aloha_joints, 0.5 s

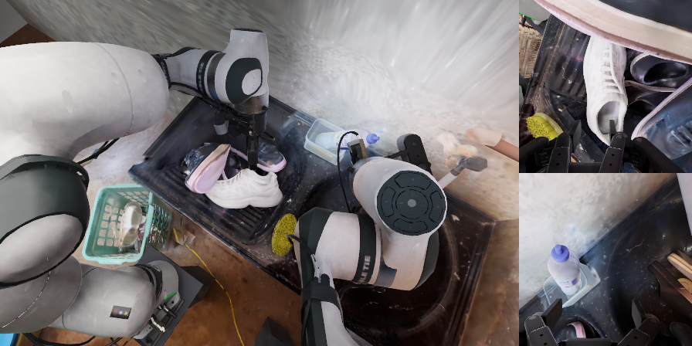R joints 5 -15 13 -141 -10 156 67, 549 -92 1013, 51 3 -86, -56 -74 -36, 89. L joints 22 12 -24 -117 -13 103 -121, 464 172 898, -40 -27 -87, 73 48 -49, 42. Camera 229 6 1572, 30 18 -94, 54 -84 1
[0.391, 0.205, -0.418, -2.036, -0.219, 1.800, -2.114, 0.47, 0.081, -0.254, 0.218, -2.466, -0.181, 2.731, 1.169, 1.00]

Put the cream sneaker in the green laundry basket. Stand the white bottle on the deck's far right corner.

[0.404, 0.196, -0.428, -2.047, -0.236, 1.792, -2.102, 0.47, -0.010, -0.138, 0.346, -2.312, -0.374, 2.715, 1.552, 1.00]
